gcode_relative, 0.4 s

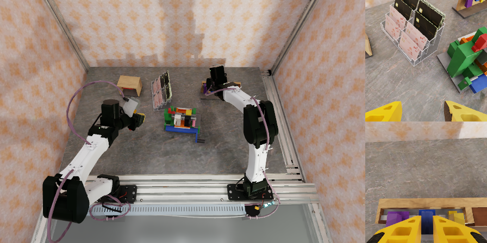R 543 -176 132, 76 -3 -65, -5 -100 0, 10. L 320 200 176, 69 -43 -58, -52 -85 0, 38. Camera -164 10 953, 49 -1 -87, -1 -100 1

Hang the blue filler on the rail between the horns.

T1 G91 G1 X-42.1 Y-2.9 Z20.9 A-1.1 B2.0 C-1.4 S5.3
T2 G91 G1 X0.0 Y0.0 Z0.0 A0.0 B0.0 C0.0 S38.4
